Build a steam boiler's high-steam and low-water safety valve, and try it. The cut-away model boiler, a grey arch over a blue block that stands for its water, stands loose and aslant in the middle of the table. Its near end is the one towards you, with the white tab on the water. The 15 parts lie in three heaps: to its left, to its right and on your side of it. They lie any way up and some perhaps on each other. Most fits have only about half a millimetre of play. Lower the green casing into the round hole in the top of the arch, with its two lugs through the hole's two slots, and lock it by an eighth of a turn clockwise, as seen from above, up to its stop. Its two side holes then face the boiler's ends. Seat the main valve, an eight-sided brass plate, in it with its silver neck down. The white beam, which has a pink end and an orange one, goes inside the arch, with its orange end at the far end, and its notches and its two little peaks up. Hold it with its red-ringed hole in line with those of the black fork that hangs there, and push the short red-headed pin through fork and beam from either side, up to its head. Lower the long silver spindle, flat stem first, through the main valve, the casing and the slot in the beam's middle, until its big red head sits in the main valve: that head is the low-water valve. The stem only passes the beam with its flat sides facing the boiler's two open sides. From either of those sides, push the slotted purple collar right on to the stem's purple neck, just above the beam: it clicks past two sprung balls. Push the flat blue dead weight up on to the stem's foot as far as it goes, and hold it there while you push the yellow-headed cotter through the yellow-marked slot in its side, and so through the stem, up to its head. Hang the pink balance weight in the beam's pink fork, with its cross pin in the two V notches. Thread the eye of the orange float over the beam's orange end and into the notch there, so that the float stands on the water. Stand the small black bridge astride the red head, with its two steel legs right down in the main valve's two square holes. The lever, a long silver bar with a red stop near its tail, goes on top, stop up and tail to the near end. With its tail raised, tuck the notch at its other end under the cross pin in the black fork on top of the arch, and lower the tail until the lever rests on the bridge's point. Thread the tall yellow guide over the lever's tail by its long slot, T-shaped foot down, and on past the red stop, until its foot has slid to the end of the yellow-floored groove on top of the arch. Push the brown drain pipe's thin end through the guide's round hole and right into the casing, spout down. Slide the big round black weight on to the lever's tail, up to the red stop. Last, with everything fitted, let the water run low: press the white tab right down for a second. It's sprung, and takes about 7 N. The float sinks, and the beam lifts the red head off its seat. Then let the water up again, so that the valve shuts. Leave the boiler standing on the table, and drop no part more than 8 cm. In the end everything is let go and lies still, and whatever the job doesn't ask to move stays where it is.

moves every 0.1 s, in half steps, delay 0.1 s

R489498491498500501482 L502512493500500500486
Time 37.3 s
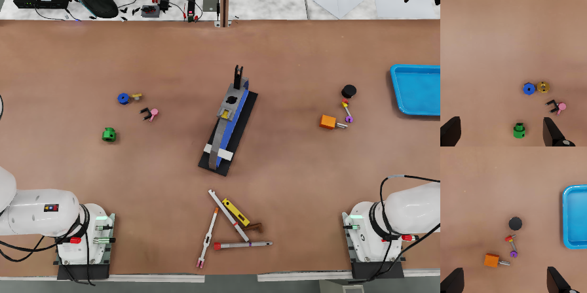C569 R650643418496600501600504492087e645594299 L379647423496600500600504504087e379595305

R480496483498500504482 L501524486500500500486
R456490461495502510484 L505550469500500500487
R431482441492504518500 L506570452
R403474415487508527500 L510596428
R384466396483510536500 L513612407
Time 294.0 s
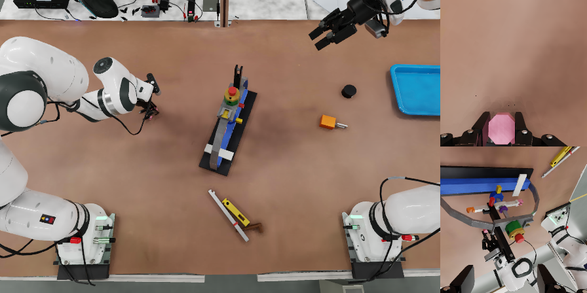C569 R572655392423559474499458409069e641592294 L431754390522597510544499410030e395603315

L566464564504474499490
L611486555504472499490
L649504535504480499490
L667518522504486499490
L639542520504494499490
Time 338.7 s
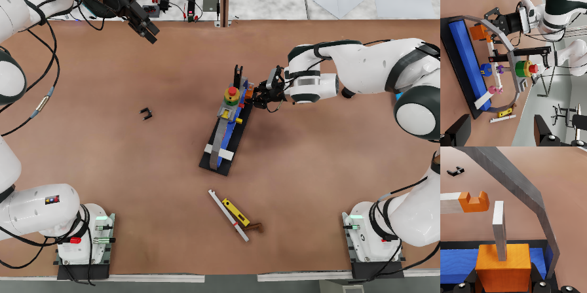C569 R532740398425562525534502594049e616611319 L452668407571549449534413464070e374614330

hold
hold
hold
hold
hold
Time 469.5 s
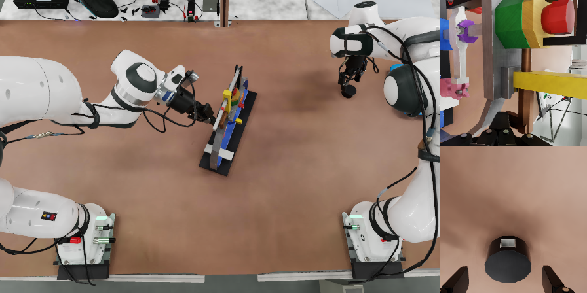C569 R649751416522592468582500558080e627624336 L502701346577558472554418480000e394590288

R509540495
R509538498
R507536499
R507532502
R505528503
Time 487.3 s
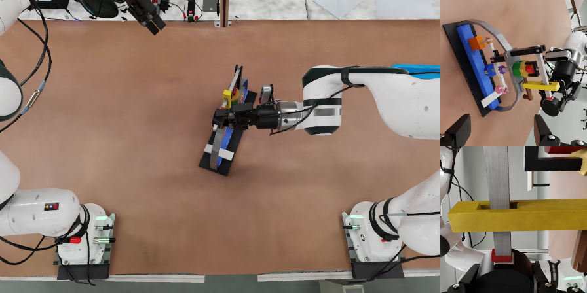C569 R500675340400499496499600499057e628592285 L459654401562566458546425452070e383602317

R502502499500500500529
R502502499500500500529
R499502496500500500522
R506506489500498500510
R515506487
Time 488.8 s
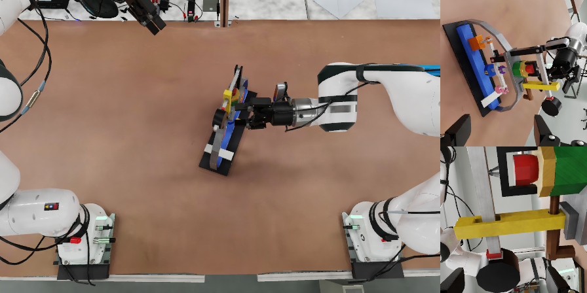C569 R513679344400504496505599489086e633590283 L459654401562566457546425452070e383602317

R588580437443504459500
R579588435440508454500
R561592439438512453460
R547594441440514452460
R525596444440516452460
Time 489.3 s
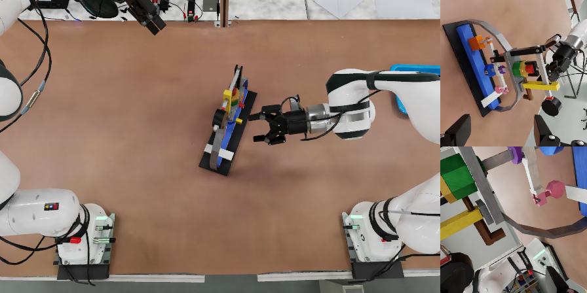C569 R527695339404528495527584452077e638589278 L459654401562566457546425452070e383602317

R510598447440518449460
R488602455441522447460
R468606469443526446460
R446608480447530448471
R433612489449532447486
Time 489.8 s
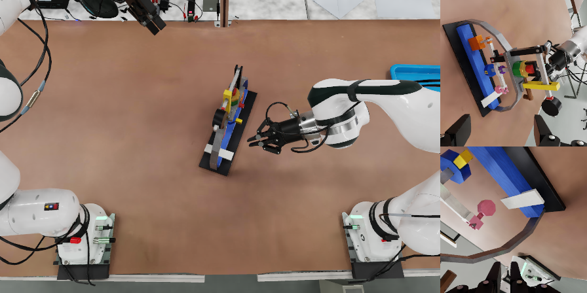C569 R527711334416554493537547420008e634590279 L459654401562566457546425452070e383602317

R427614495454532450500
R423612500457532453500
R426606500465530459500
R432600501470528462500
R446594496480522470500
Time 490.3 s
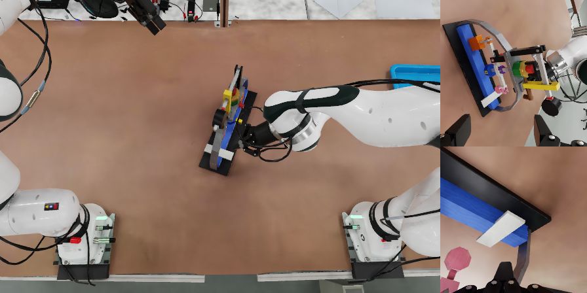C569 R515728336433573490526511404000e617596290 L459654401562566458546425452070e383602317

R459590493486518478500
R477574488493510485500
R488556486498504491500
R494532484500500494500
R496514483
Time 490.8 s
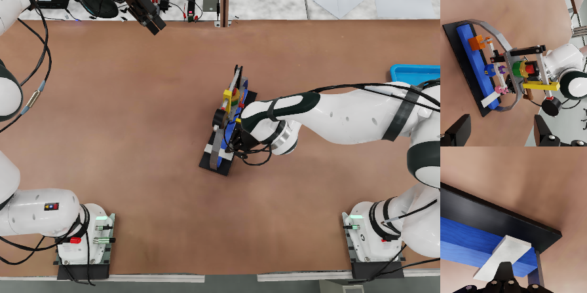C569 R510743337440579489517499401000e605604297 L459654401562566458546425452070e383602317

R497504481
R499500480
R500502479
R500502479
R501502483
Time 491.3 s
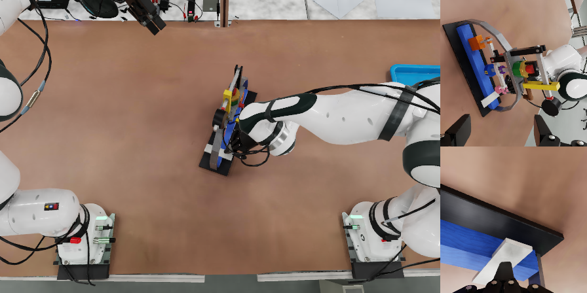C569 R509743337441580490517500401000e604604298 L459654401562566458546425452070e383602317

R504502489
R506500495
R506500498
R506498500
R503496500
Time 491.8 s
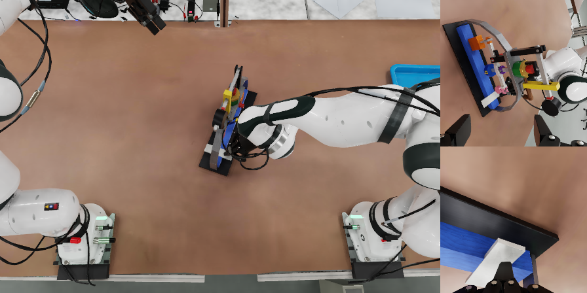C569 R509744335441580490517500401000e603604297 L459654401562566458546425452070e383602317

R503496500
R501496502
R501496502
R501496502
R501496502
R501496502
R501496502
R501496502
R503496500
hold
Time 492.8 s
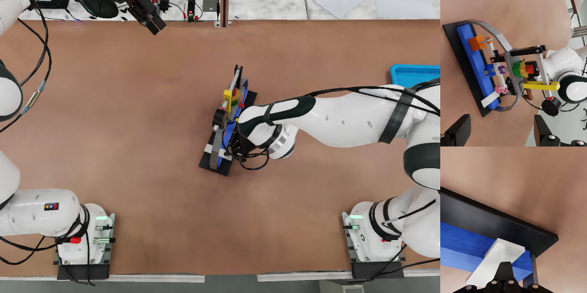C569 R509744335441580490517500401000e603604297 L459654401562566458546425452070e383602317

hold
hold
hold
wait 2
R498508501
R498516501
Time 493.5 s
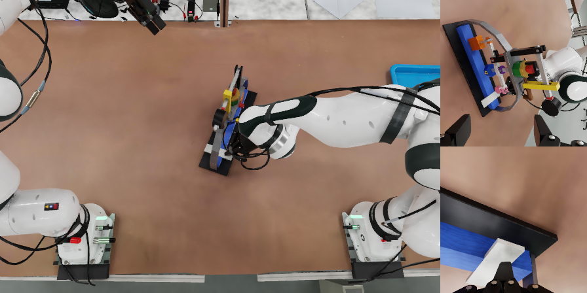C569 R510744335441580490517500401000e604604297 L459654401562566458546425452070e383602317

R497524500
R497532500
R496538501
R494544502
R493546504
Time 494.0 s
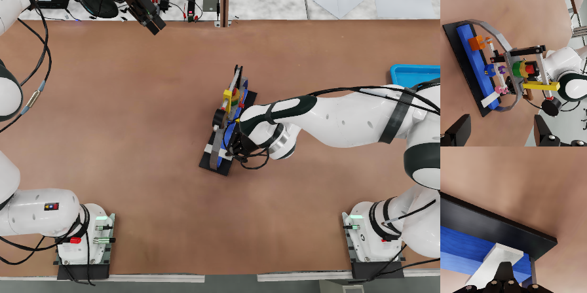C569 R510745335441580490517501401000e603604297 L459654401562566458546425452070e383602317

R488546505
R487546506
R485550507
R485556507
R485558507
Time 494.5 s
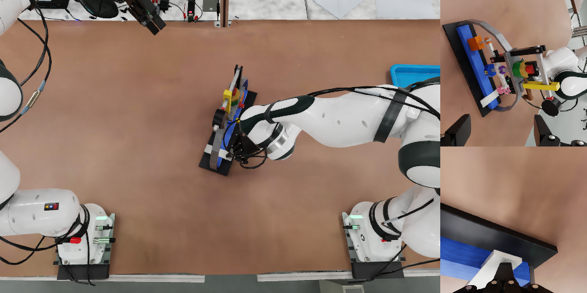C569 R511748334440580491517501401000e602606298 L459654401562566458546425452070e383602317

R485562507
R485564507
R485558507
R485552507
R487546506
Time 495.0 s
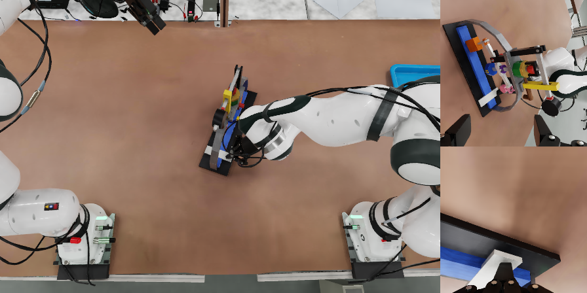C569 R511751335440579491517501401000e600608300 L459654401562566458546425452070e383602317

R490546506
R490546506
R490546506
R490546506
R490546506
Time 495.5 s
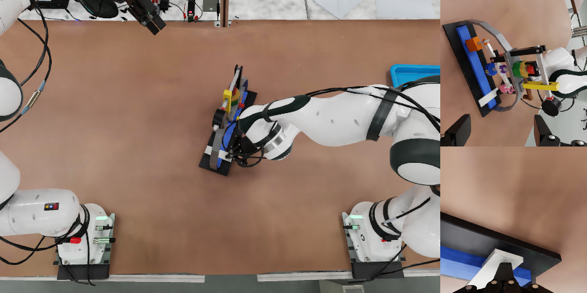C569 R511751335440579491517501401000e600608300 L459654401562566458546425452070e383602317

R490546506
R490546506
R490546506
R490546506
R490546506
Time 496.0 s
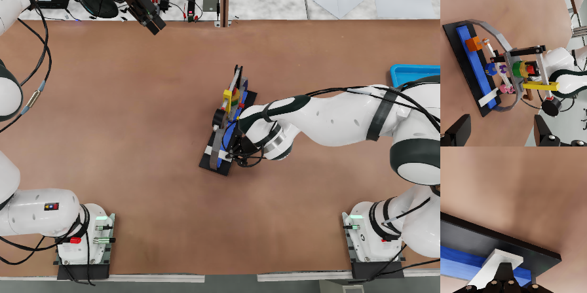C569 R511751335440579491517501401000e600608300 L459654401562566458546425452070e383602317

R490546506
R490546506
R490546506
R490546506
R490546506
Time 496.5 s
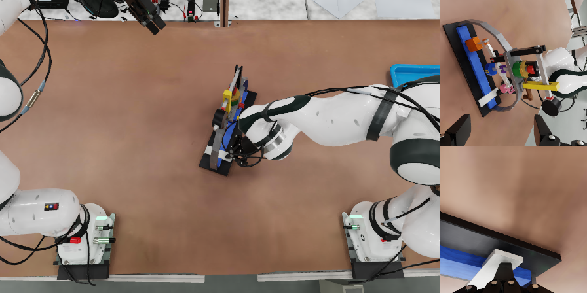C569 R511751335440579491517501401000e600608300 L459654401562566458546425452070e383602317

R490546506
R490546506
R490546506
R490546506
R490546506
R490546506
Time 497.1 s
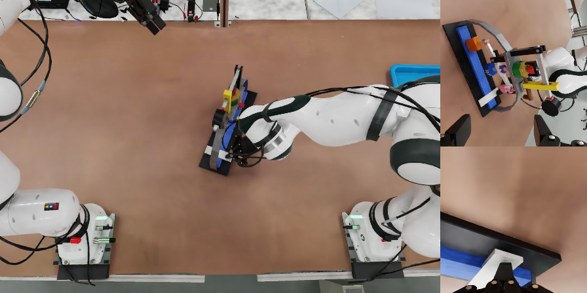C569 R511751335440579491517501401000e600608300 L459654401562566458546425452070e383602317

R490546506
R490546506
R490546506
R490546506
R490546506
R490546506
R490546506
R490538506
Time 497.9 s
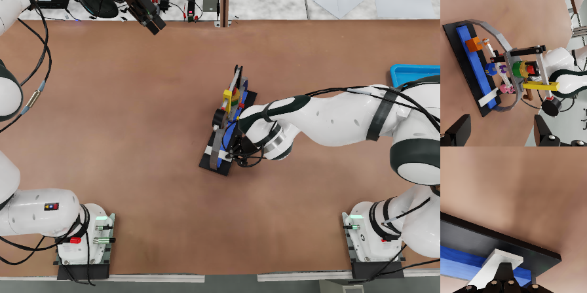C569 R511751335440579491517501401000e600608300 L459654401562566458546425452070e383602317

R490528506
R490520506
R491512505
R493504504
R494498502
R496494501
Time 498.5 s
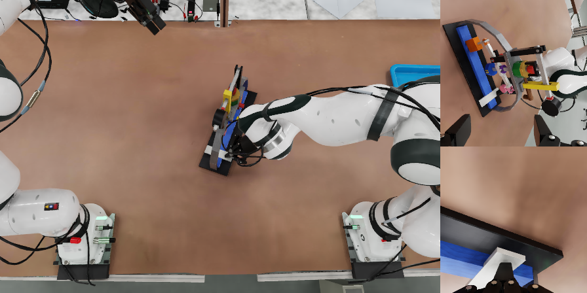C569 R510750335439579491517502401000e601607300 L459654401562566458546425452070e383602317

R499490498498500494500
R500488497498498494500
R505486496498498494500
R506486495496498493500
R506482492498498494500
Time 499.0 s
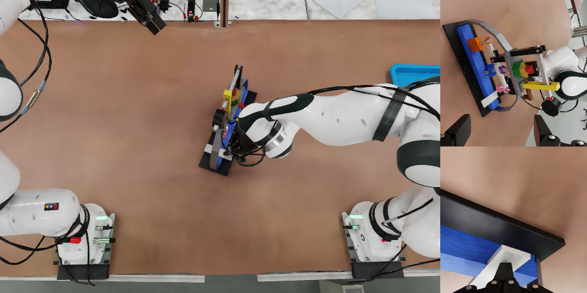C569 R508746336439579491517502401000e602606298 L459654401562566458546425452070e383602317

R516472494498500494500
R526460496
R544432499
R561408503
R571392502
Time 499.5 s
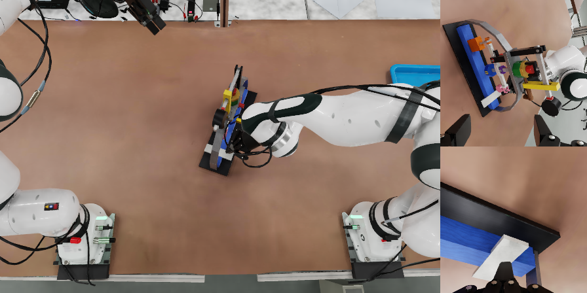C569 R511740337440580492516502401000e607602295 L459654401562566458546425452070e383602317

R574386500
R570402495
R560418493
R545446491496498495500
R530468492496498495500
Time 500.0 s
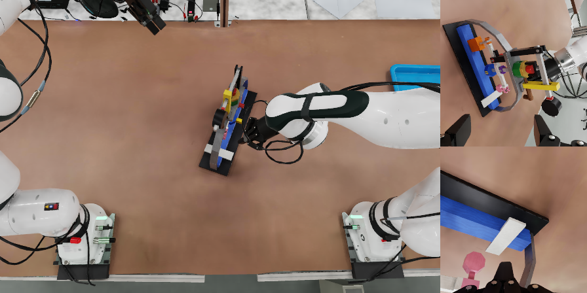C569 R522721339439579492516502401000e623593285 L459654401562566458546425452070e383602317

R518486493496498495500
R509498495496498493500
R503502497496498493500
R500502497498500494500
hold
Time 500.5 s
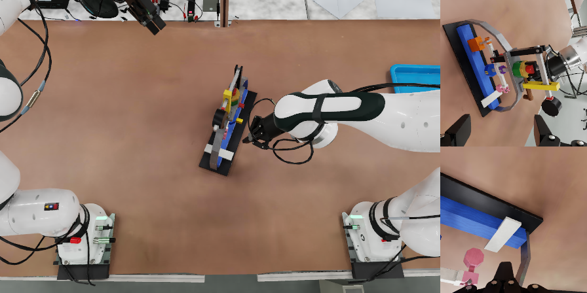C569 R525718338440579491517502401000e627591282 L459654401562566458546425452070e383602317

hold
R499500498497500497540
R497500500497498497540
R497500500499498498540
R497498503500500500540
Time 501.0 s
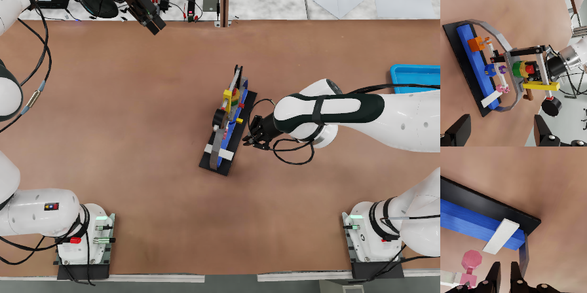C569 R526718338441580490517500401020e627591282 L459654401562566458546425452070e383602317

R497498505500500500540
R497498505500500500540
R497498505500500500537
R495498504500500500525
R497500503500500500512
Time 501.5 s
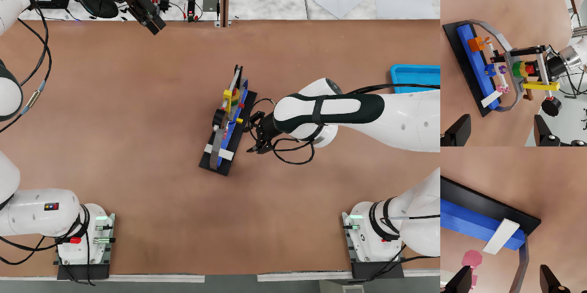C569 R525718338441580490517500401081e627591282 L459654401562566458546425452070e383602317

hold
hold
hold
hold
hold
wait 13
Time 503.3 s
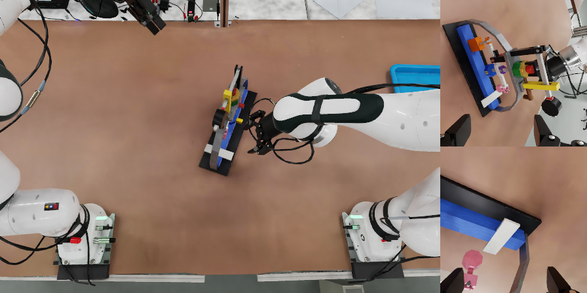C569 R525718338441580490517500401087e627591282 L459654401562566458546425452070e383602317

hold
hold
hold
hold
hold
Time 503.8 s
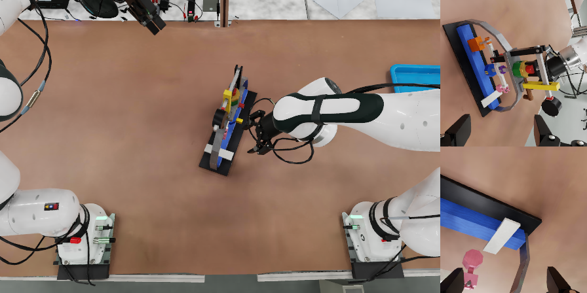C569 R525718338441580490517500401087e627591282 L459654401562566458546425452070e383602317

done
